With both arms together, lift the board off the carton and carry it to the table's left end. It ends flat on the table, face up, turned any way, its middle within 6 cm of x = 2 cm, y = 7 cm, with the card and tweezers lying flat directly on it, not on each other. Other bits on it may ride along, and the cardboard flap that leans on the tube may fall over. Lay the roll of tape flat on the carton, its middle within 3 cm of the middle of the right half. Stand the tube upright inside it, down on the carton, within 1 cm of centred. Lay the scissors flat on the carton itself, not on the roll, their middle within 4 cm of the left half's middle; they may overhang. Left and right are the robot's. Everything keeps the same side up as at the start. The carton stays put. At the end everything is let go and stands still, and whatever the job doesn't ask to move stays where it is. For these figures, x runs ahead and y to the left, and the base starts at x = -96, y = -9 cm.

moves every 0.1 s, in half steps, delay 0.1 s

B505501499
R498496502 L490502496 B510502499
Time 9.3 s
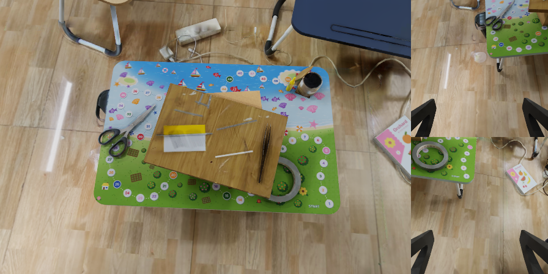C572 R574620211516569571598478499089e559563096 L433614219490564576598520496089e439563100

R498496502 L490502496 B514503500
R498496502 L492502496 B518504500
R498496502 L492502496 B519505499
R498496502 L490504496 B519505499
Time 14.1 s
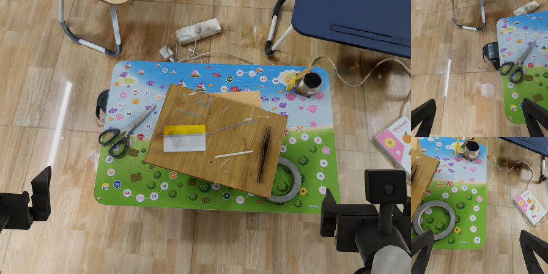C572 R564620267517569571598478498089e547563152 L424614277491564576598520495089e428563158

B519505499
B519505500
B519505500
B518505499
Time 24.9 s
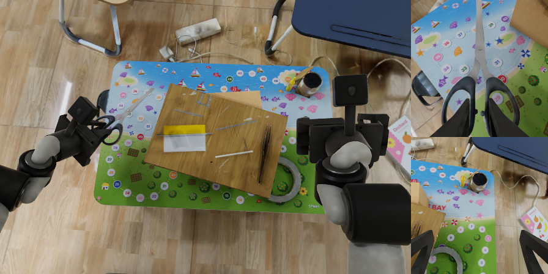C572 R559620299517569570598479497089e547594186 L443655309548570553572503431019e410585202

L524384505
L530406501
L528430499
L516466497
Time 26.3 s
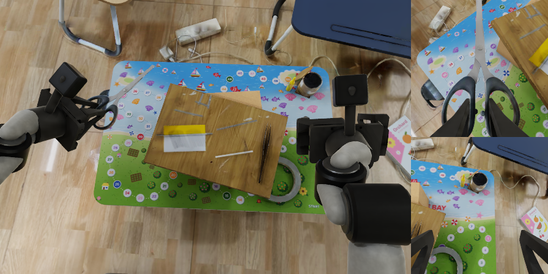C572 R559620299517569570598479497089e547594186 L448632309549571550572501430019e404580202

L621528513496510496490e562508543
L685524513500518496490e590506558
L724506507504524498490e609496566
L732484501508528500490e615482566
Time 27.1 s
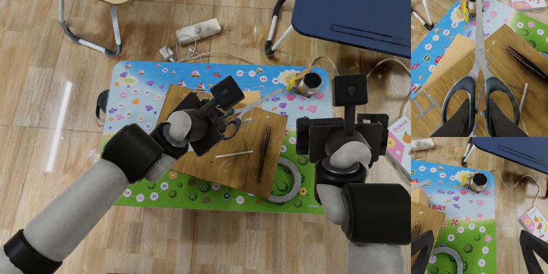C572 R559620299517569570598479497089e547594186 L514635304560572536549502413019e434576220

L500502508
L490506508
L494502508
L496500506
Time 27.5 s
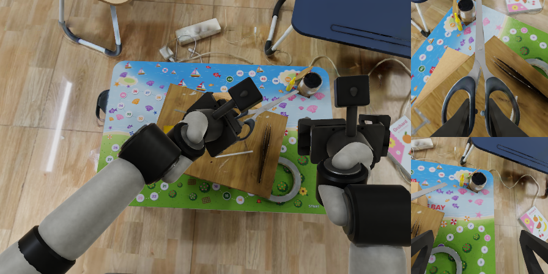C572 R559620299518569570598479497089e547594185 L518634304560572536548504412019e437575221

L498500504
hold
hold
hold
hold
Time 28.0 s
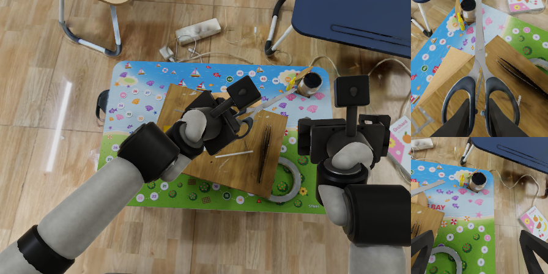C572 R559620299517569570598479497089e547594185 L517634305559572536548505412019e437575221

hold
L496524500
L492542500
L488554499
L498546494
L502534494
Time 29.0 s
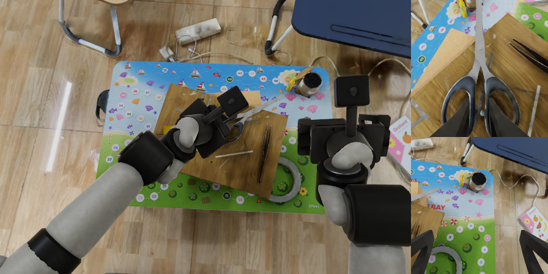C572 R559620299517569570598479497089e547594186 L513645306559572537548506413019e440576221

L502518496
L504514496
L504516494
L506516496
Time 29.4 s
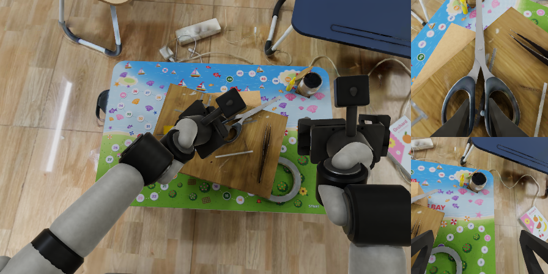C572 R559620299517569570598479497089e547594186 L513647306558572537548506413019e441576221

L506516496
L506510494500500500519
L504508494500500500519
L502508494498500500518
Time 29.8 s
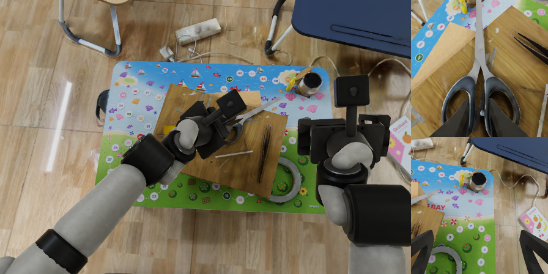C572 R559620299517569570598479497089e547594186 L513649307559572537548506413027e442576221

L502506494
L502506496
L502506496
L500506496
L502504498
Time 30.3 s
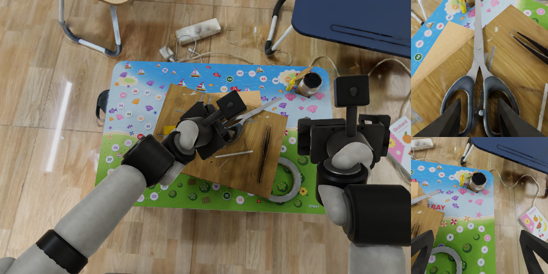C572 R559620299517569570598479497089e547594186 L513649306559572537548506413037e442576221

hold
hold
hold
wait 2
R492506492512500497475 L492486494
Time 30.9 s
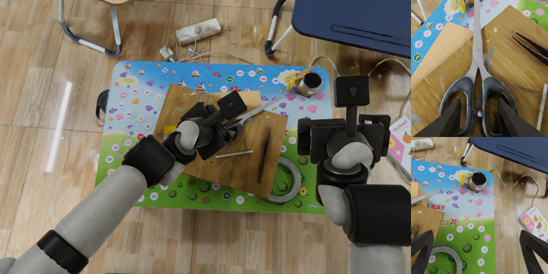C572 R559620299517569570598479497089e546595185 L514649306559572537548505413037e442576221

R485510487522500493475 L483470489
R481524473530500491468 L473462487500498498500
R478532465534500490483 L461466488
R472530461536498494491e452536412 L457474480494492492507
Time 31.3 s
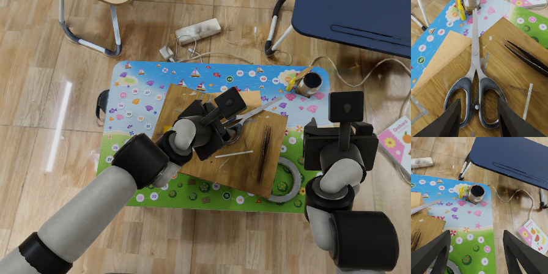C572 R556620298519554582597476493049e544598176 L512642304560571537548504413037e435578219

R478526461536498494500e448530418 L459482474487488485507
R472522459536494500500 L453492470483486483505
R476520457536494502500 L447492474485486483500
R480524451534494504500 L449488476485486481500
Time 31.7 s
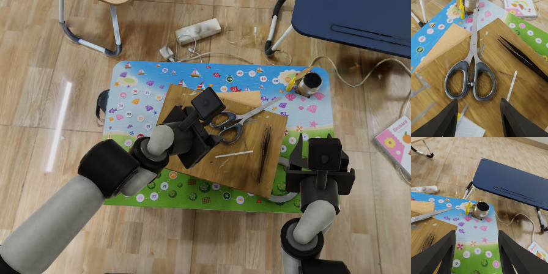C572 R550622291516528595597476491044e536603161 L505636299565567535554492416043e425581213

R480530447532494509500e456508446 L449492474485486481500
R480528445531492513500e454508452 L445496472485486481500
R478524447531490517500 L445500472485486481500
R480520447529488521500 L445502472485486483500
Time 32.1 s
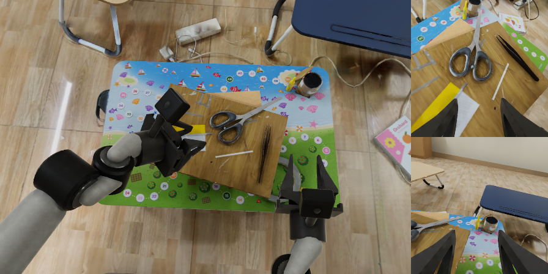C572 R545624281508504600599485493044e530604150 L496633294572560535559475423044e416584206

R482522447525488523500 L447502472485486481500
R482522447521488527500 L447504474485486481500
R482522449519486529500 L447508476485488481500
R480522453517484529500 L453510476485490479500
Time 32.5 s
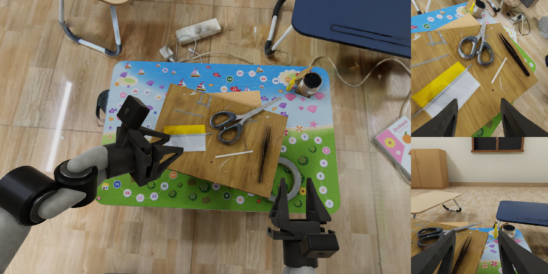C572 R541626271500486599600503501044e528603145 L485632290576553537561459432044e410587197

R480524457513484531500 L457510478485490479500
R478526461510484534500 L459512480485488479500
R480526463508484534500 L463510482485490477500
R483528469503484532500e526494489 L467510483487490477500
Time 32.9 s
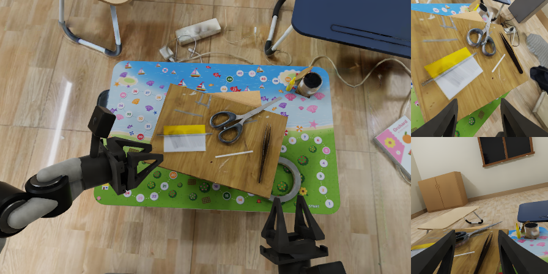C572 R537628264493475596596526514044e528602142 L476634287581545538559444442044e406590191

R483528473502482534500e530494491 L469512485487490479500
R485528477497482532500 L469520485485490479500
R485528483495484532500 L471520487485490477500
R479534485492484534500 L474520491485490477500
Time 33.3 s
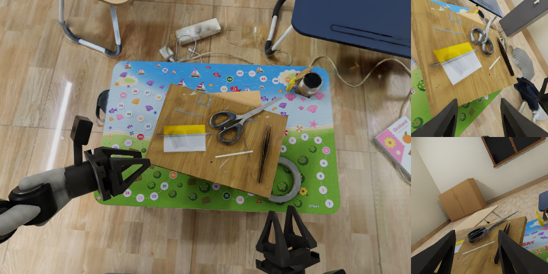C572 R535632259489471595584548525044e532601141 L470636284584536540553430452044e406591186

R481532489492484536500 L478518493485490477500
R486532493490484535500e526494497 L482518495487490477500
R486530497488484535500e530494501 L486518497487490477500
R484532499485484533500 L488520497485490475500
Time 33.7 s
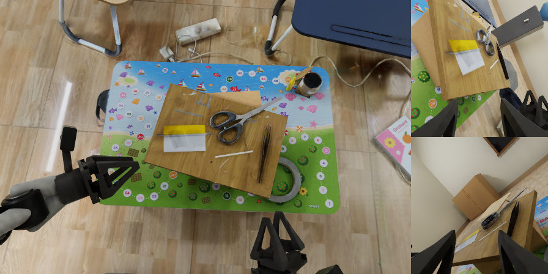C572 R532638257486474596566569529044e535600139 L465640283586527543544418463044e407593184

R488526505487486533500 L488520497485490475500
R484524509487486533500 L490520498487490477500
R486526511485488533500 L494520500487490477500
R488528511483488533500 L494518502487490475500
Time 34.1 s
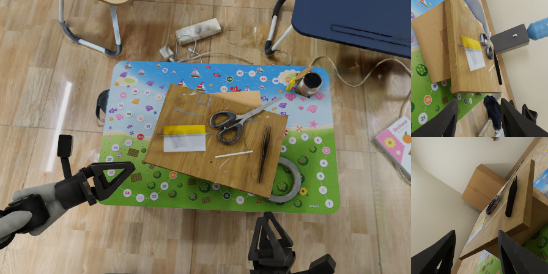C572 R529643258482480596544586526044e539599140 L463644283587518547533409474044e409594185

R488530511481488533500 L496518502487490475500
R490534510479490531500 L496518504487492475500
R492536510479492529500 L496512508489492476500
R492526504487494519500 L496504510493494486500
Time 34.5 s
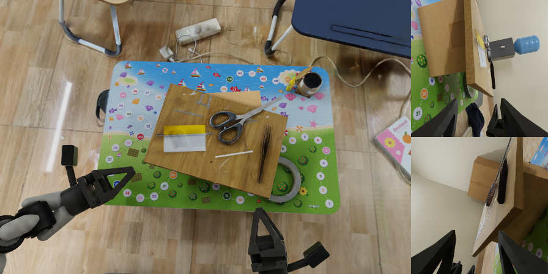C572 R527647261479486597521596519044e542599143 L462650282586509550518403486044e413595186

R494524504489496515500e515500513 L496500508495496488500
R494526504487496515500e515500513 L496502508495496486500
R494526504487494515500 L496506506493494486500
R498522506489496513500 L498504506495494488500
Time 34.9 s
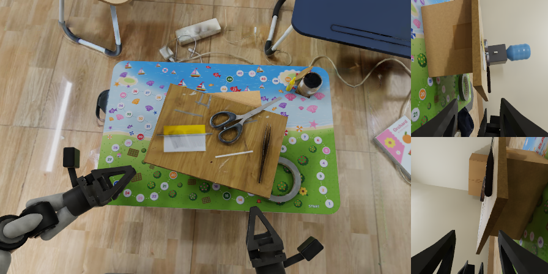C572 R525650262477490597508599512044e544598145 L461652282585504553511401491044e415595189

R498524504487496513500 L498504506495496488500
R496524504487496515500 L496504508496496490500
R496520502490498510500 L496500508498498492500
R498514500494500504500 L498496506
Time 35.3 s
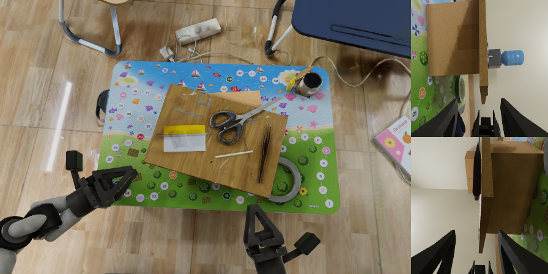C572 R525652263476494597499600506044e545599147 L461653283584501555504400495044e416595191

R498512498 L498496504
R498510496 L498498502
R498510496
R498510498
R498508498
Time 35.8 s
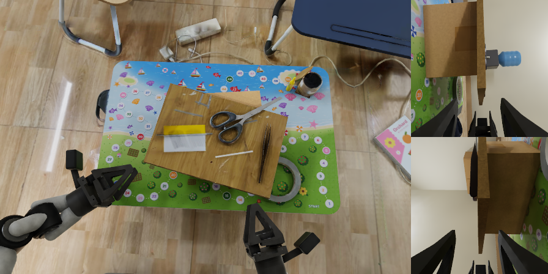C572 R525653263476495597497600504044e545599147 L461653283583499555502400495044e417594192

R498508498
R500504500
R500504500
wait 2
R495502518500500500496 L517500511500500502496
R492502536 L533500521
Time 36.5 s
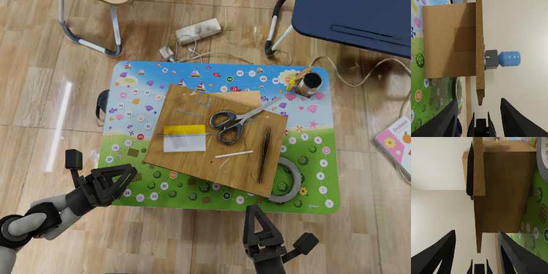C572 R525654263475496597497600503044e545599148 L461652283583499555502400495043e417594193

R493496532 L531500517
R493492530504500500494 L527502515500500502494
R491500526502498498494 L527506513500500502494
R487502527 L527506513
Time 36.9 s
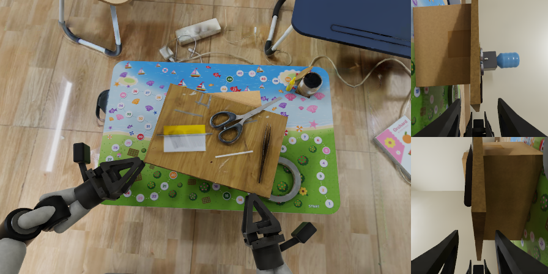C572 R524654269476496597497600503036e544600153 L466651287583499556502400495036e420594195

R491496522 L525502511
R495496518502500500495 L520504509
R493502514500500500495 L518506505
R491502514 L520506505
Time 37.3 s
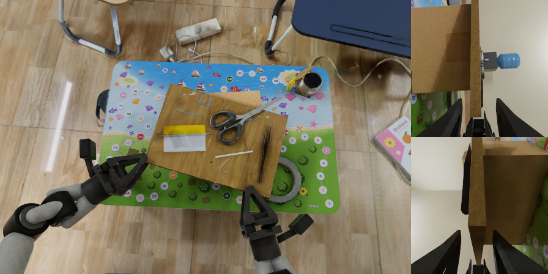C572 R523654273476496597497600503031e543600156 L469651289583498556501400495034e422594198

R493498516 L518506505
R493498516 L518506507
R493500514 L516506505
R494500508502498498470 L514506501500500502466
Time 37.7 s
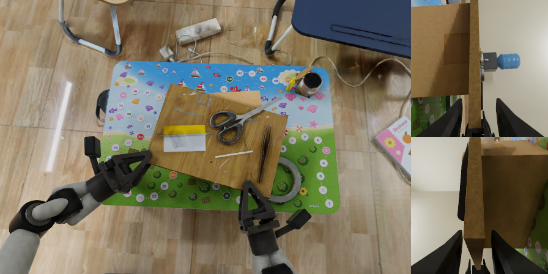C572 R522654275476496597497600503030e542601158 L472651291583498556501400495034e423593199

R496500504502498498470 L508506500498500502466
R498502500502500498485 L506506498498500502480
R498502500500500498490 L506502500500502502490
R498502500500500498490 L506500500502502502490
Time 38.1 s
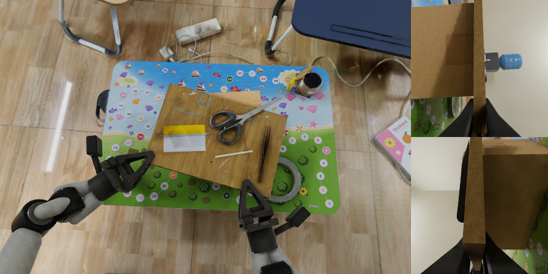C572 R522654276475496597497600504011e542601159 L472652291583500556503400495011e424593199

R498502500500500498490 L506502498502500500490
L506502498
L506500500
L504500500
L506500500
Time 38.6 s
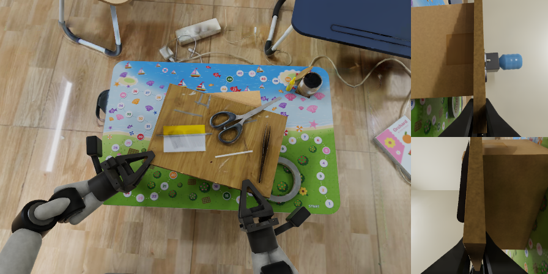C572 R522654276475496597497600504011e542601159 L472652291583500556503400495011e424593199

L506500500
L504500500
L504500500
L504500500
L504500500
hold
L504502500
L504502498
L504502498
R492482498498500498490 L498488496496502498490
R488464495494500496490 L492472494494502496490
R474458491496496498490 L477470485494498494490
R465468488498494498490 L469478479496496494490
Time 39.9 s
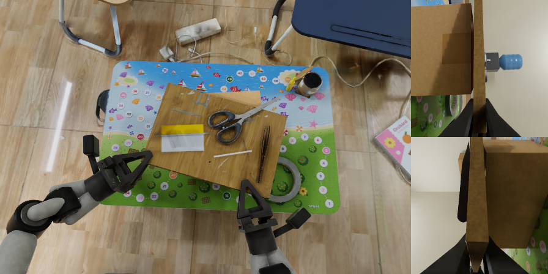C572 R521650276476500597500600500012e542601156 L471648290583501556503400497011e422595196

R449484482498490500490 L453490470496494496490
R437494479500488502490 L440500461498492498490
R447498482500490502490 L449504468498494498490
R447496482502490500490 L449502468498494498490
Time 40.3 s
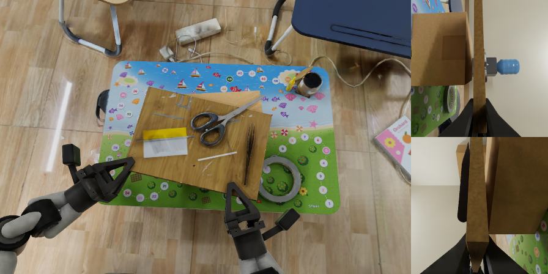C572 R512648273471502596501600498012e542600153 L461647285580501561502400499011e418598186

R441490485504488502490 L443494468500492498490
R439490487504488502490 L443492470502492498490
R439494483502488502490 L443496468500492498490
R433492481502488502490 L436496467500492498490
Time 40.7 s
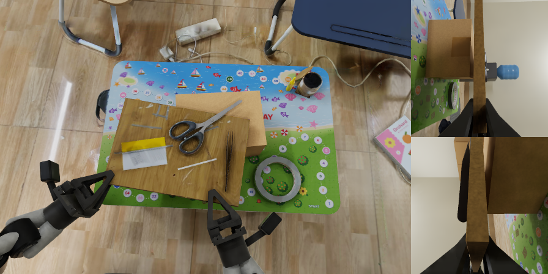C572 R502648270466502594501600498012e540600152 L451647279576501565502400500011e415599177

R437492483502490502490e480508493 L441496469500492498490
R437490485502490502490e478508493 L443496469500492498490
R433490483502488502490 L438494465502492498490
R435492483502488504490 L441494469502492498490
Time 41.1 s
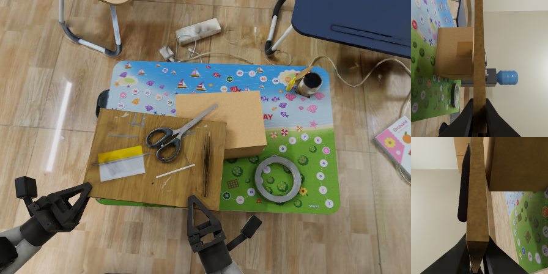C572 R491648266460502592502600498012e537601151 L439647272572501570501400500011e412599169

R435492483502488504490 L443494471502492498490
R431494481502488504490 L438494467502492500490
R433494483502488504490 L441494469502492500490
R435494483502488504490 L443496468500492500490
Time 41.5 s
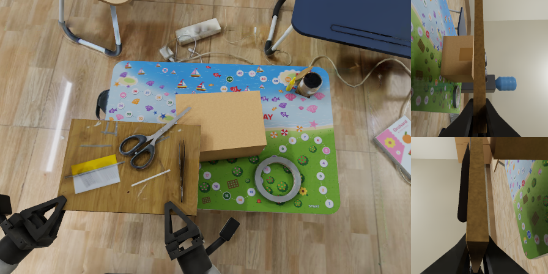C572 R480647263454502589502600499012e535602151 L428647266567501574501400500011e410598162

R431494483502488504490 L439496469500492498490
R435492485502488504490 L443494472502492498490
R443512484502488504490 L455514474502492498490
R449532484502488504490 L459536472500492498490
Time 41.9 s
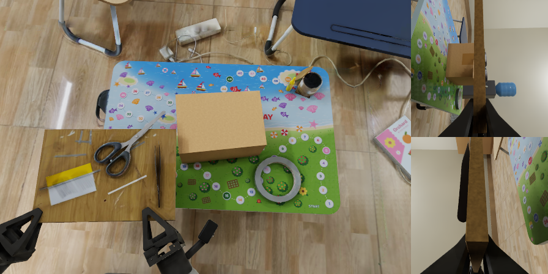C572 R469647261449502586502600499011e531602152 L417647260563500578501400500011e408597158

R469554487500492504490e473508519 L477554481
R490560492e475508521 L500560494
R504558500 L512558507
R502554504 L510554510
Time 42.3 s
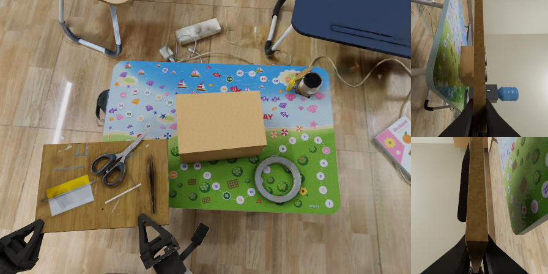C572 R466660258446503584502600498011e527604156 L414659255560501580501400501011e407596161

R500552506 L508552510
R498550504 L506550510
R496538506 L504540512
R496530506 L505530516
